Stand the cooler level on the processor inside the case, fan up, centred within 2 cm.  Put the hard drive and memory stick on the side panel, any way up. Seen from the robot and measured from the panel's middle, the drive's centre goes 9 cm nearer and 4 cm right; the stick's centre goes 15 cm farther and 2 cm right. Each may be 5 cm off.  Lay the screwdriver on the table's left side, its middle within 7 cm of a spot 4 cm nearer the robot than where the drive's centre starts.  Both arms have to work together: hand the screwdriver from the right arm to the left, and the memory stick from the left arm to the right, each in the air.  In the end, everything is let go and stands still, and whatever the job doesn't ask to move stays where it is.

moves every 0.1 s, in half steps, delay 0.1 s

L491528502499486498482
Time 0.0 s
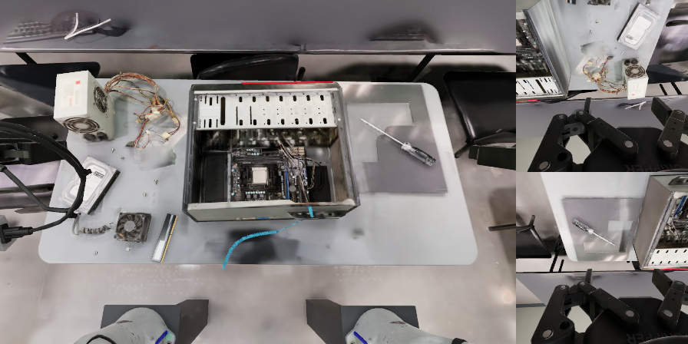C571 R600604293501588548400499503088e580562144 L413605297498587549400496502088e426562147

L484556502495474496482
L475580504494462495482
L466592506492456496500
L463596508493452498500
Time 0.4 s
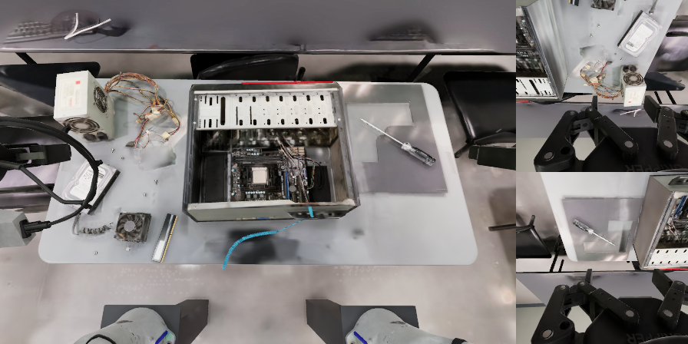C571 R600604293501588548400499503088e580562144 L412614297494589546401499489070e429560149

L463594508493452498500
L463594508492452496500
L465592507494452495500
L466592509494452495500
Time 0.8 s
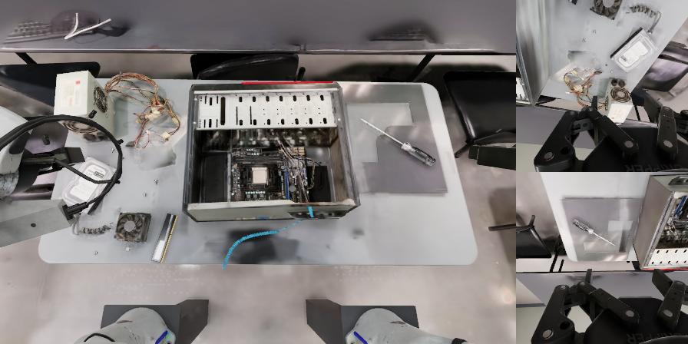C571 R600604293501588548400499503088e580562144 L407628297486591540406500466070e436555155

L466592509494452495500
L467594510492454493500
L467594510492454493500
L467594510492454493500
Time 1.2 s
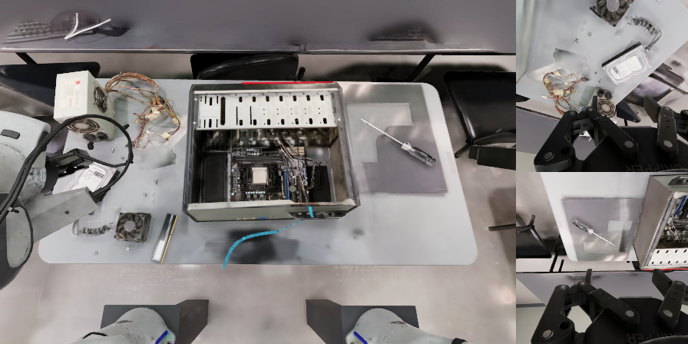C571 R600604293501588548400499503088e580562144 L403642297480593532416501446070e441547167

L469596512492452493500
L473582511492460493500
L477568510495466494500
L481554512496472495500
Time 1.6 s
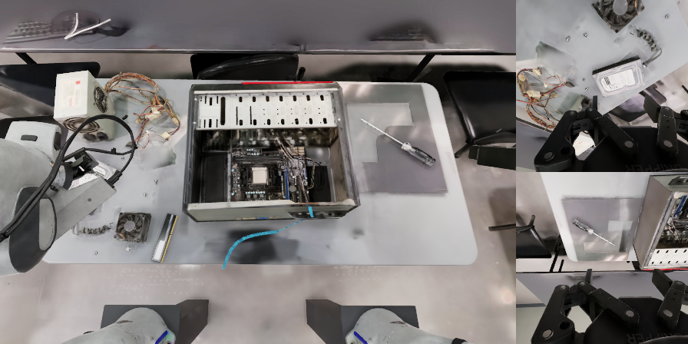C571 R600604293501588548400499503088e580562144 L399655297478594524429501430070e443541181

L481544515498474497500
L481540515498474497500
L479540516496476498500
L479542516496476498500
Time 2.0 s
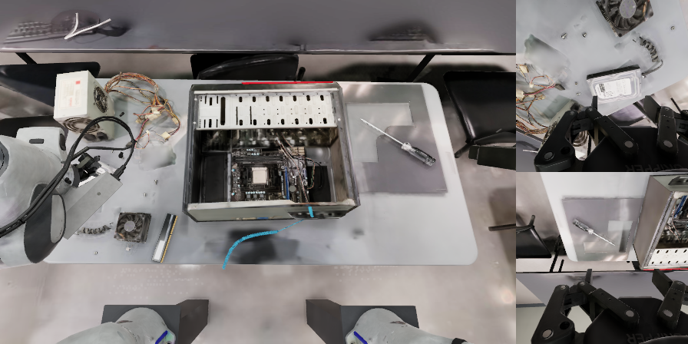C571 R600604293501588548400499503088e580562144 L398662297477595520439502421070e442538192

L479544516496476498500
L484532515497484500500
L485530517497486500500
L487528515499486498500
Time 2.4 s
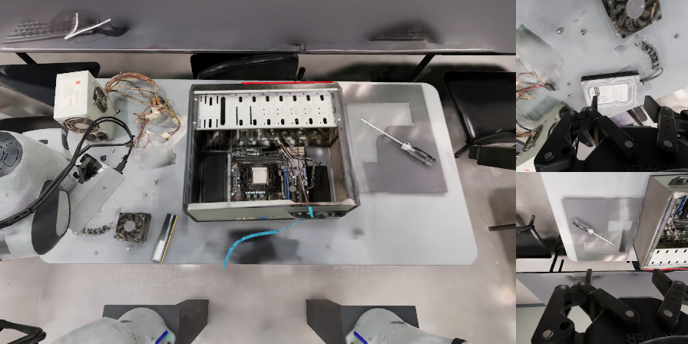C571 R600604293501588548400499503088e580562144 L396668297477596515446501416070e441536200

L485526514500486500500
L487518513500490500500
L487516513500490500500
L490514513500490500500
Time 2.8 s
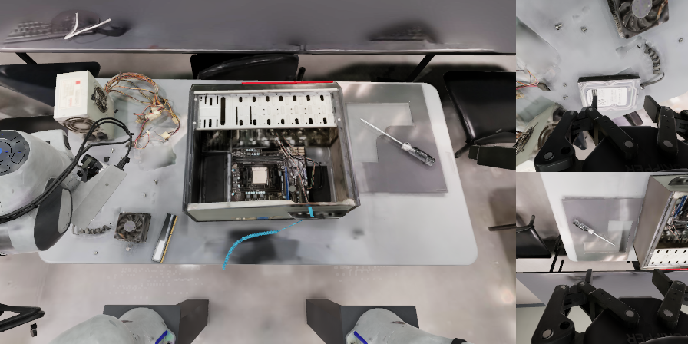C571 R600604293501588548400499503088e580562144 L395672298477596513451500413070e439536206

L490516513498490501500
L490518513498490501500
L490518513500490500500
L490512513500494500500
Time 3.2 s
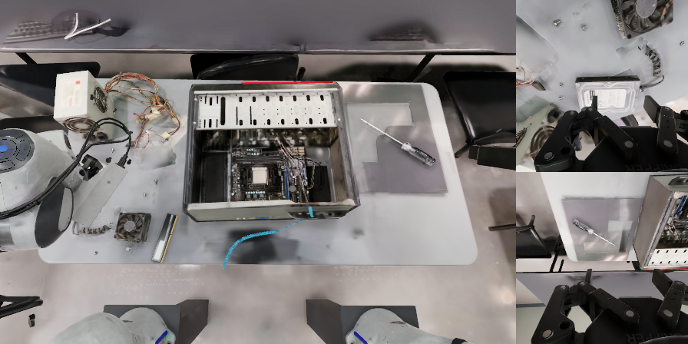C571 R600604293501588548400499503088e580562144 L394674298476597511455499410070e438535209

L491508512
L493502513
L494500512
L494498512
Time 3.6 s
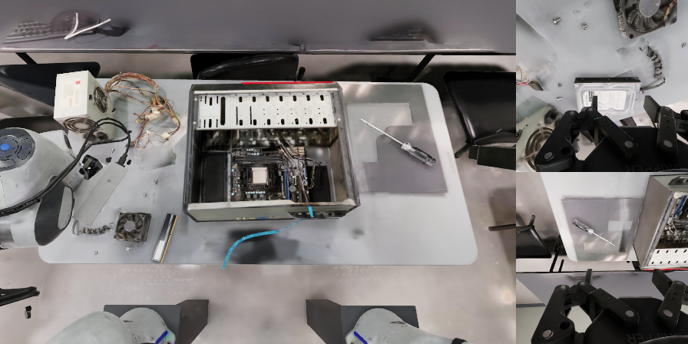C571 R600604293501588548400499503088e580562144 L394675298477597511456500410070e437535211

L495500509
L495500509
L495500509
L495500509
L495500509
L495500509
L496500508
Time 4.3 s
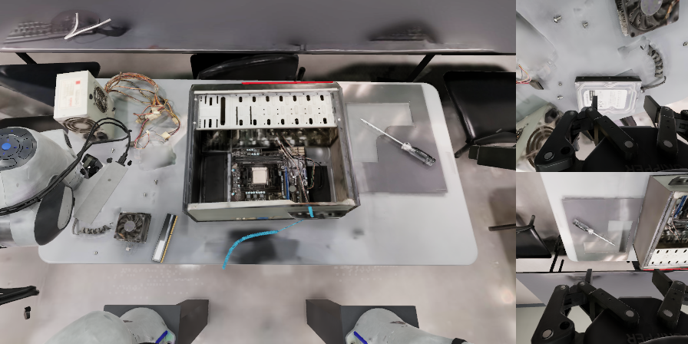C571 R600604293501588548400499503088e580562144 L393675299476596511457499410070e436535211

L498500504
hold
hold
hold
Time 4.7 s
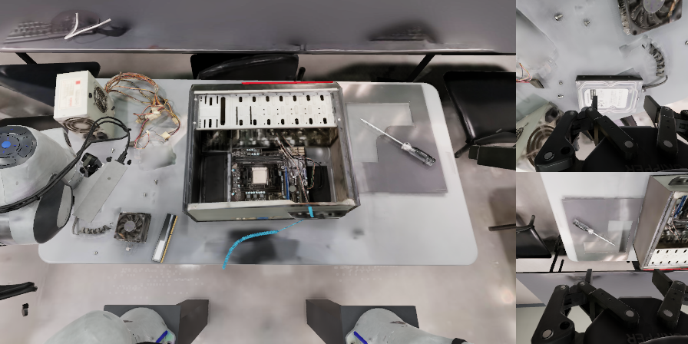C571 R600604293501588548400499503088e580562144 L393675299476597511457500410070e435535213

hold
L502510499498500494500
L504522499494500489500
L504532499492498483500
L506540501491500479500
L507546499489500476500
L512548499488502474500
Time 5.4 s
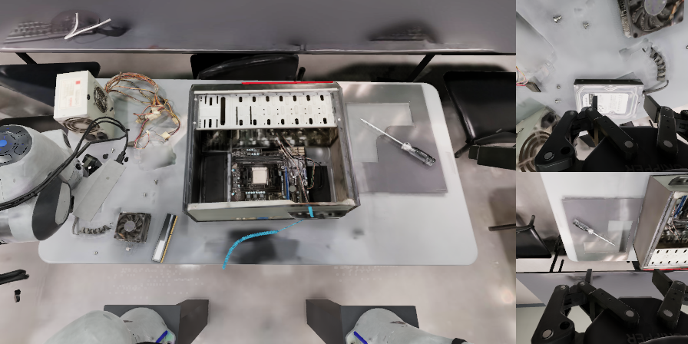C571 R600604293501588548400499503088e580562144 L393679299482598508458500409070e431535217

L516550501488502474500
L517548499488502474500
L517554499490502477500
L517556499491502482500
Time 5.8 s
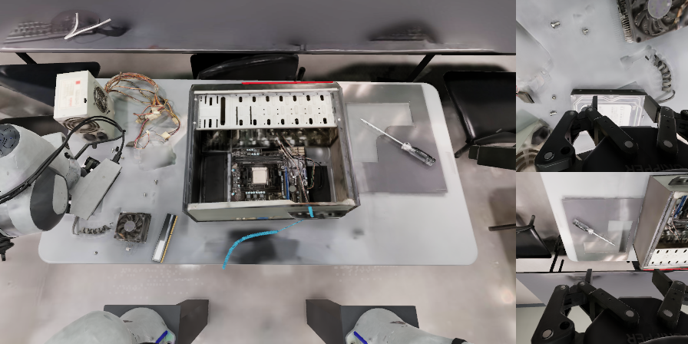C571 R600604293501588548400499503088e580562144 L393686298493600503458500409070e423537224

L514556499492502483500
L514542502496502488500
L510536503498504491500
L507530502499504496500
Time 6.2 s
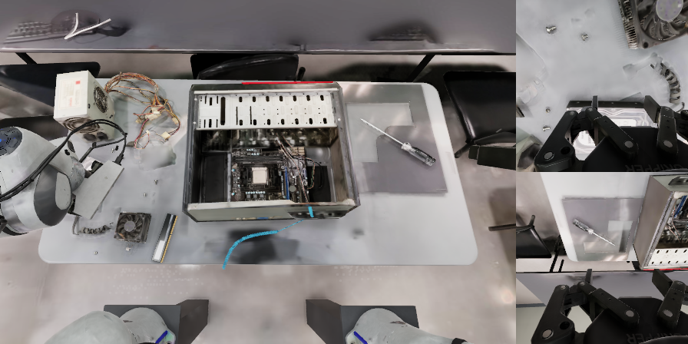C571 R600604293501588548400499503088e580562144 L395694298499600500459499409070e417539231

L503524500
L503522500
L503520500
L506520501
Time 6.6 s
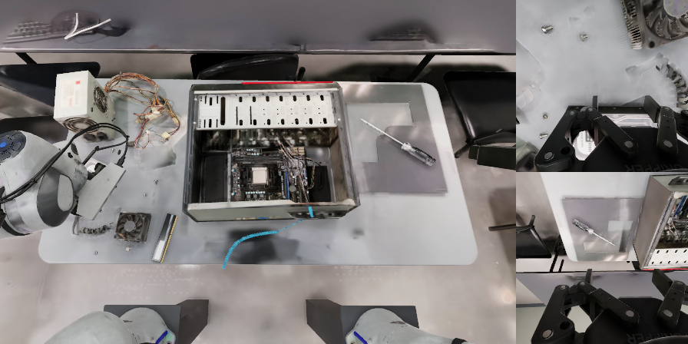C571 R600604293501588548400499503088e580562144 L395697298500600500458500409070e413540234

L506522501
L504516499
L504510499
L504504499
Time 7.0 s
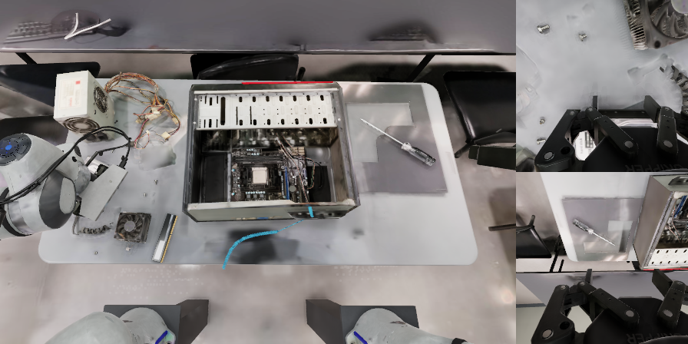C571 R600604293501588548400499503088e580562144 L395700298500600500458500409070e412541236

hold
hold
hold
hold
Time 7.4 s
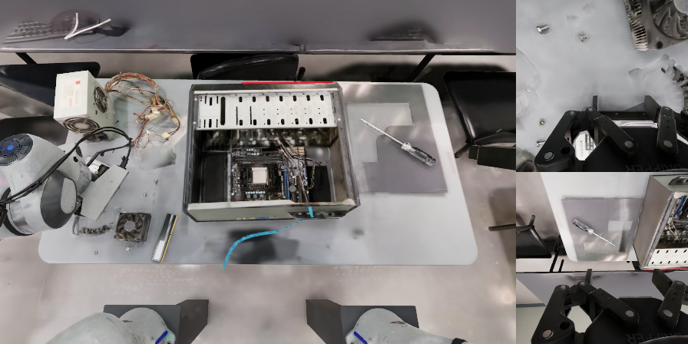C571 R600604293501588548400499503088e580562144 L395700299500600500457500410070e411542237

hold
hold
L498498497
hold
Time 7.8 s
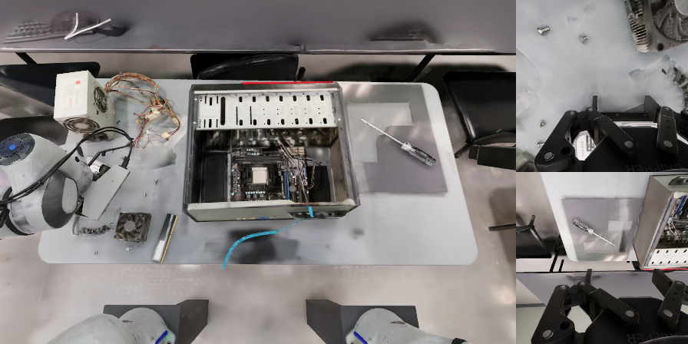C571 R600604293501588548400499503088e580562144 L395700299500600500458500409070e412542237

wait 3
L488498507
L474498515
L463498524
L458500527
L455504527
L452508530
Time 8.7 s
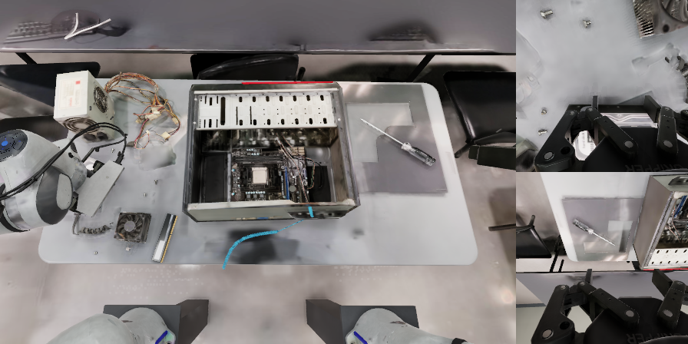C571 R600604293501588548400499503088e580562144 L391698302498600501459500409070e411542237

L450510531
L448512530498504497500
L448512530496504495500
L448512530496504495500
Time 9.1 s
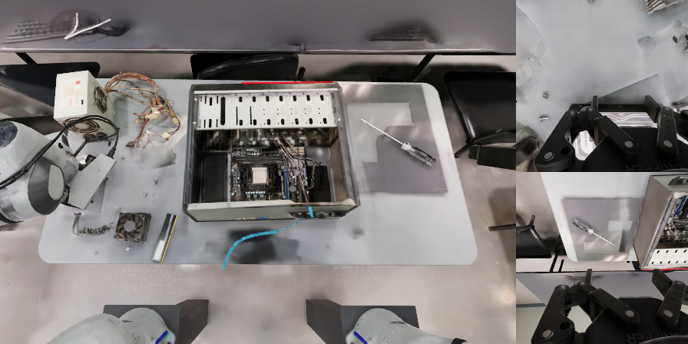C571 R600604293501588548400499503088e580562144 L385698306498600501459500409070e408543239

L448512530496504495500
L449512532
L452512530
L458512527
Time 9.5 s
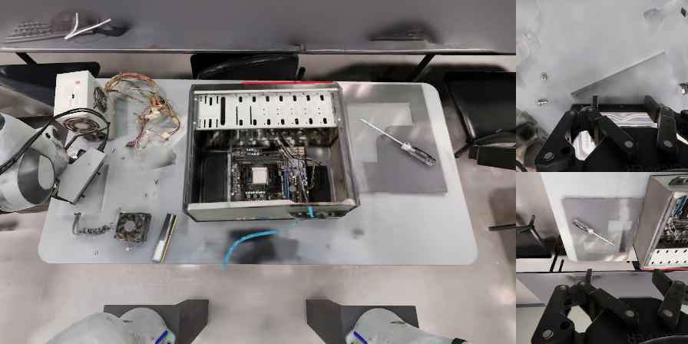C571 R600604293501588548400499503088e580562144 L378698310498600500459500409070e405545241

L463512524
L474510515
L477510513
L479510512
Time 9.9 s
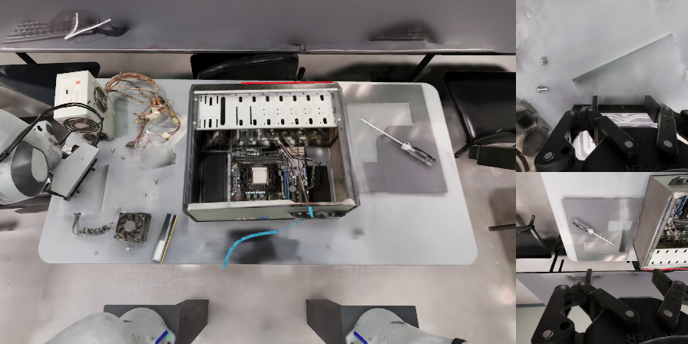C571 R600604293501588548400499503088e580562144 L375699313499600500459500409070e403547243

L477508513
L474508512
L474508512
L480508510
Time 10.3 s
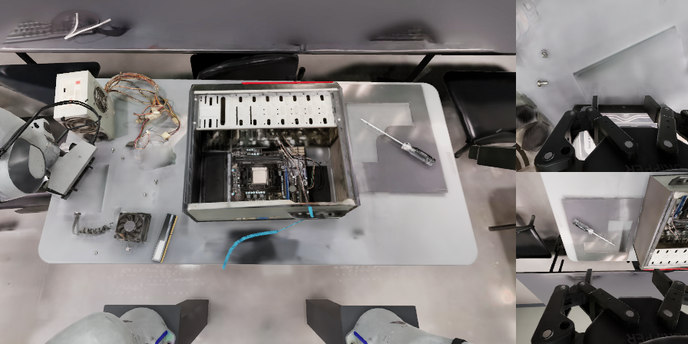C571 R600604293501588548400499503088e580562144 L373699314498600500459500409070e402547244

L485510507
L488510504
L491510502
L491508502
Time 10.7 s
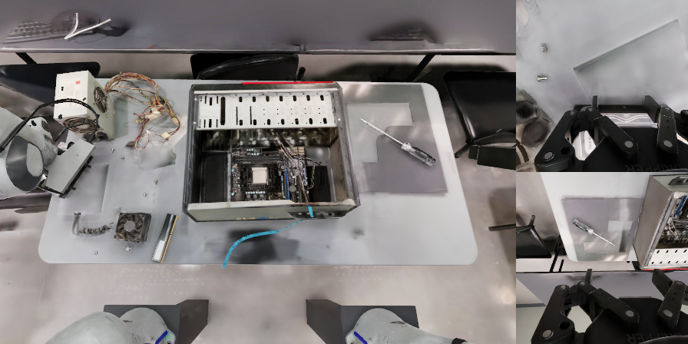C571 R600604293501588548400499503088e580562144 L372699315498600500459500409070e401548244

L491508502
L491508502
L491508502
L491508502
L494508502
L497506502
L502504503
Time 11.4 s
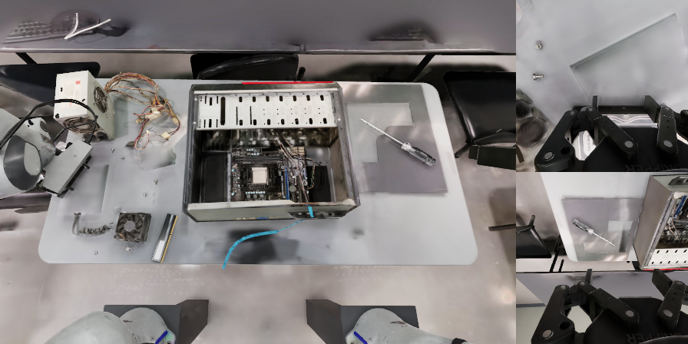C571 R600604293501588548400499503088e580562144 L370700315499600499457499410070e400548245

L508500504
L510498503
L510498503
L510498503
R515524509499490498467 L519494498
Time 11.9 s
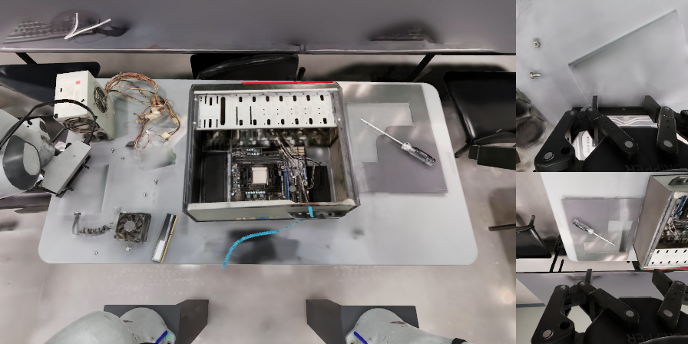C571 R600604293501588548400499503088e580562144 L369700315499600499457499410070e400549245

R528546519499482498467 L528490494
R542568531497474500467 L535478490
R549580538496468498483 L540464487500502497500
R552584541495466496500 L542442480500506497500
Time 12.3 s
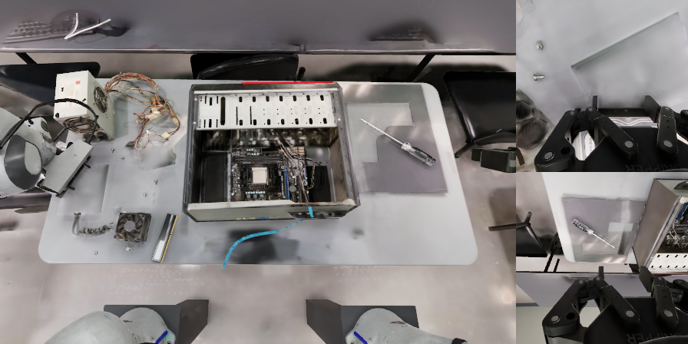C571 R604611295496588547400499494055e583559147 L371700316500600499457499410070e401548244

R549584543495466496500 L540422474500510500500
R547582544496466495500 L541408465500514500500
R549580543496466495500 L541402458500516500500
R552578544496466495500 L549408449498522501519
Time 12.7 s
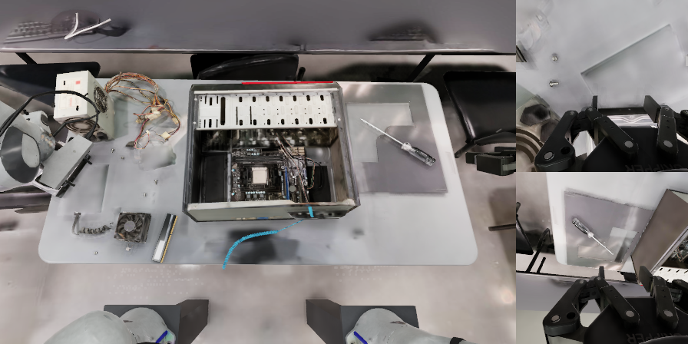C571 R611624299489589545403499478055e590552156 L375692316502600499451500413070e405545240

R554576544495466494500 L554416443498526501519
R556574546495466494500 L561430435497532500518
R557574547495466491500 L566442431497536500506
R552564544497470492500 L558456435497534500500
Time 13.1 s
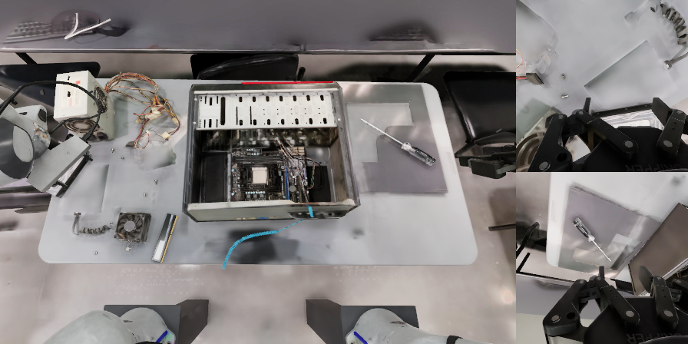C571 R617635304482589541407499462055e599546166 L382682311503600497437500422089e413540233

R545552538497476492500 L552466440498528501500
R537542535496480495500 L545474447498524501500
R533534533498482497500 L543478451498522501500
R530534532499482498500 L543480454498522501500
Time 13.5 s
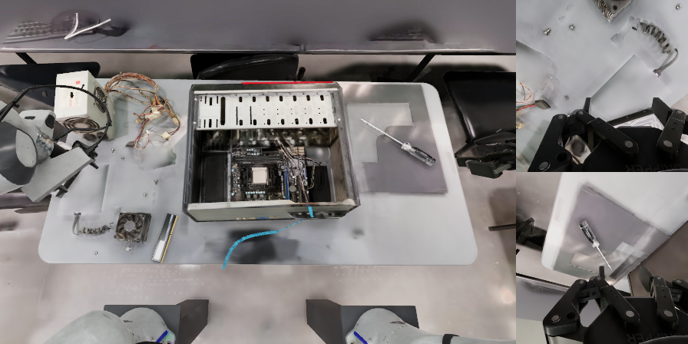C571 R623643307481591537412501452055e604543177 L386680306503600495426499432089e418538228

R529534531499482498500 L544478456498522501500
R529536531500482500500 L544478456498520501500
R527536532499482498500 L546476454500520503500
R529536534500482497500 L544476456501520502500
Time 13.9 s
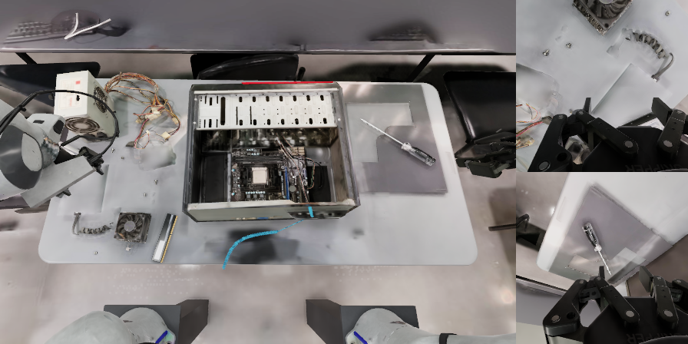C571 R626649309477591534417500445055e608542185 L390679303503600493419499441089e421537225

R529536534500484497500 L546476454501522502500
R530536532500484497500 L543478454501522502500
R532538531499484498500 L542478453500522503500
R532536531499484498500 L542478453498520501500
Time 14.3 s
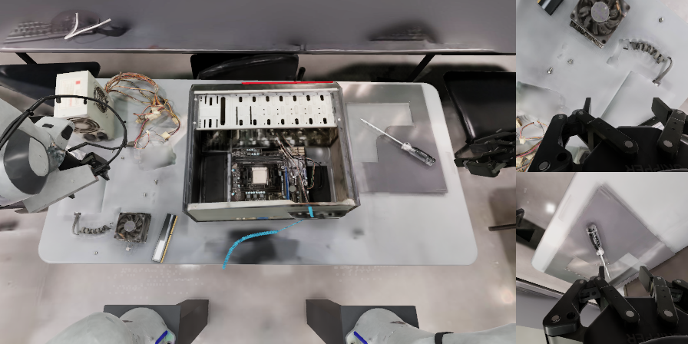C571 R629655312475591532421500438055e611541193 L395678300503600492413499451089e425536222

R532536531499484498500 L541478455498520501500
R532536531499484496500 L541478455501520502500
R530534530499482496500 L541478455501522502500
R530534530499482496500 L540480454501522502500
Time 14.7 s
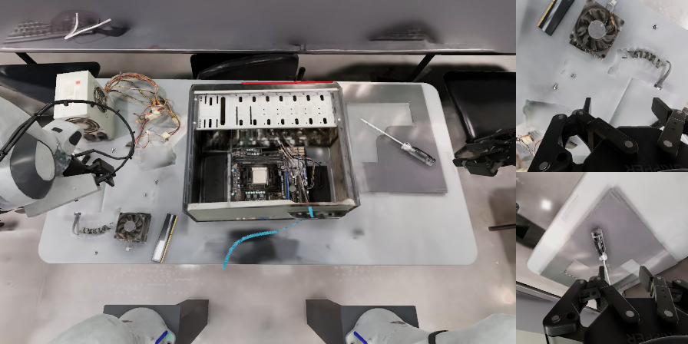C571 R633661315473592529426500432055e613541202 L399678297503599490408499461089e428535219

R530532530498482497500 L540480454501522502500
R529532528499484498500 L538480455501520502500
R528530526499484498500 L538480455501520502500
R527530525500482500500 L538480455501520502500
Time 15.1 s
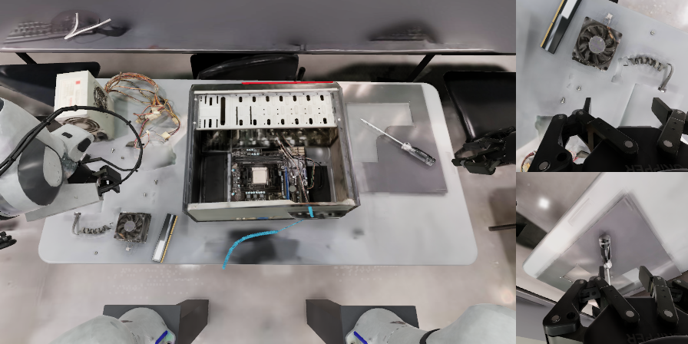C571 R637667318473592526431500428055e616542210 L403677293502599489404499472089e431535215

R526532523500480500500 L537480453501520502500
R524534524500480503500 L537480453501520502500
R519538528501478504500 L537480453501522502500
R510528525502484509500 L540480451501526502500
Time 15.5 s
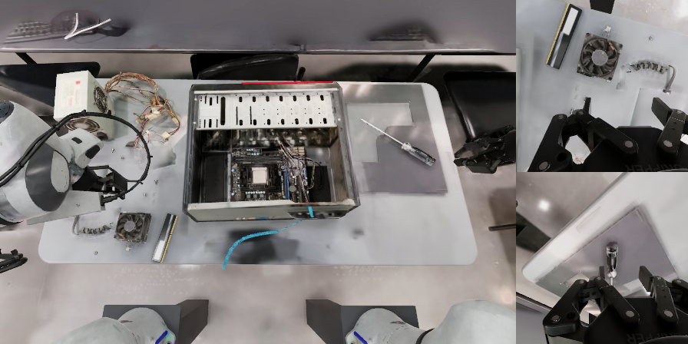C571 R642672319475594522437501423055e619544215 L407676290502599487401499483089e433535211

R502520522503488510500 L542480450503526500500
R498512517505492509500 L542480450503526500500
R498506514503492508500 L533482457503518500500
R500504513502492506500 L527482459503514500500
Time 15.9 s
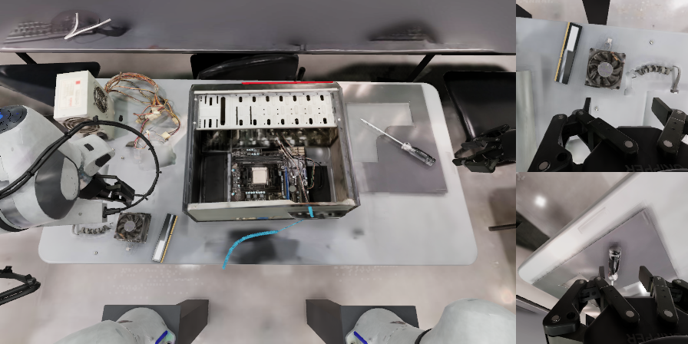C571 R642674320472593522438500421055e623547215 L412675286500599485400500497089e436535206

R501504512502494503500 L522484463503512500500
R501504512502494503500 L521486466503512500500
R500504513502494503500 L521486466503512500500
R500504513502494503500 L524488466503512500500
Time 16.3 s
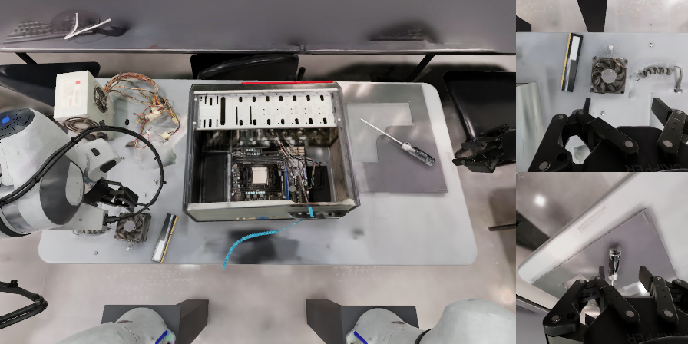C571 R642674320472593522439500421055e624547215 L414674284500599484400500504089e437535203

R500504513502494503500 L523486464504512499500
R500504513501494504500 L520488467506508501500
R500504513501494504500 L514488472506504501500
R499504511502496506500 L509488475
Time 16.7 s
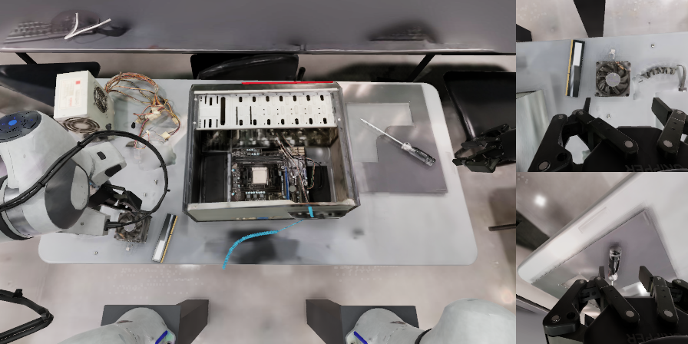C571 R642674321472594522440500420055e624547216 L416673282499599484400500509089e438536201

R499504508502496506500 L507490477
R499504508 L507490479
R501504507 L508492478
R501502507 L508492478
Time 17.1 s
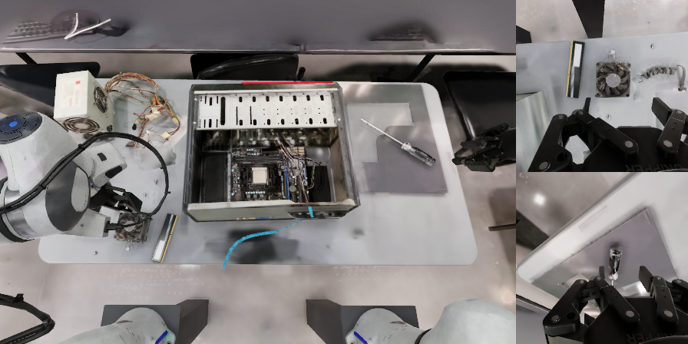C571 R642674321471593522440500420055e625548216 L416673282499599484400500510089e438536200

R499502506 L507492479
R499502506 L507490479
R499502506 L507490479
R499502506 L507490479
R499502506 L507490479
R501502507 L507490479
R499502506 L505490484
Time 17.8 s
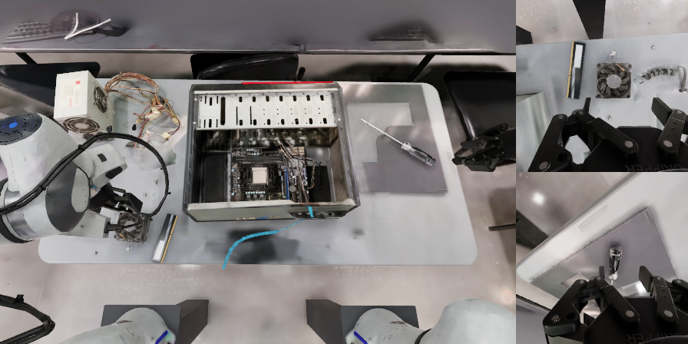C571 R642674321470593522440500420055e626548215 L417674280499599483400501509089e439536199

R501502504 L503488490506500501500
L499488498
L498488504
L498490507
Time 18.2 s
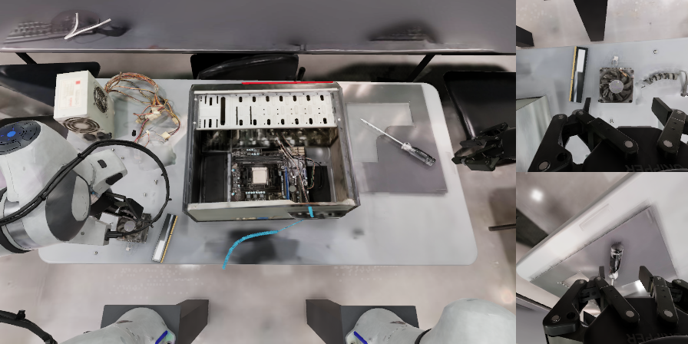C571 R642674322469592522441500420055e627549215 L417673278499599485400501509089e439537196

L498492507
L498492507
L498492507
L499492506
L499492506
L499494506
L499494506
L499494506
L499494506
L499494506
L499494506
L499496506
hold
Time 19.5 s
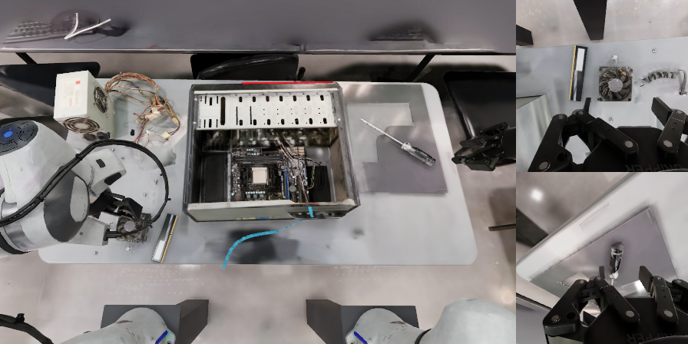C571 R642674322469592522441500419055e628549215 L417672279499599486400500509089e440537195

hold
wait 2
R492520503 L500522497
R485538507 L501542494
R476560511500504500500 L498566491500502500500
